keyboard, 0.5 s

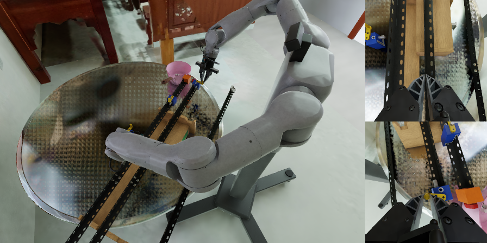R 117 796 932, -22 94 -27, -79 -1 61, 11. L -173 833 437, 13 95 28, 90 0 -43, 2. Camera 940, 0 78 62, 100 0 0

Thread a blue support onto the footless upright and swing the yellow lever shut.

R> a32 f1 s67 x11 L> x2
